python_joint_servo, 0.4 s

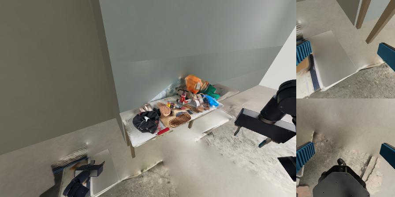R joints 166 -58 52 98 66 -136 -90, 471 -503 315, 12 -12 -98, -69 -72 0, 92. L joints -83 -98 95 -69 29 17 -26, 572 415 -137, 74 0 -68, 2 -100 3, 91. Torso joints 423. Base. Camera 145 1 758, 85 0 -53, 0 -100 0
right.servo_j([2.890, -1.019, 0.901, 1.708, 1.159, -2.367, -1.568])
right.gripper.move(0.092)
left.servo_j([-1.450, -1.707, 1.653, -1.213, 0.508, 0.302, -0.460])
left.gripper.move(0.091)
torso.move(0.423)
base.move(0.000, 0.000, 0.000)

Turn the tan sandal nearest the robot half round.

base.move(0.018, -0.008, 0.029)
